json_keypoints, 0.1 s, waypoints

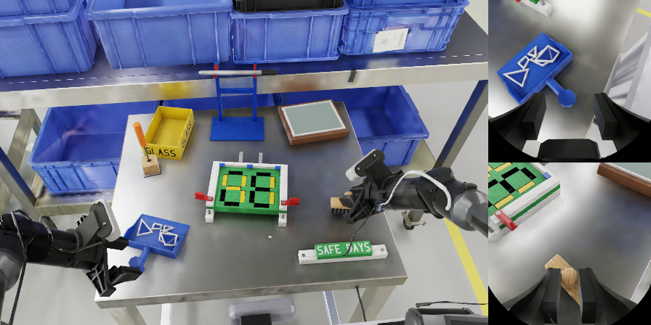R 287 -230 65, 56 36 -75, 59 -81 6, 18. L 179 221 64, 26 -53 -81, -91 -41 -2, 56. Camera -196 19 736, 67 -4 -75, -7 -100 -2
{"right": {"points": [220.2, -272.5, 154.5, 276.2, -214.5, 63.7, 298.6, -245.0, 65.9]}, "left": {"points": [147.8, 284.4, 160.6, 144.4, 204.9, 63.1, 213.7, 236.3, 64.8]}}

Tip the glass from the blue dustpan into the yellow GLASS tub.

{"right": {"points": [221.7, -270.1, 149.3, 278.8, -215.8, 58.3, 290.7, -231.8, 58.3]}, "left": {"points": [147.6, 284.1, 160.2, 144.5, 204.6, 62.7, 213.5, 235.6, 64.6]}}
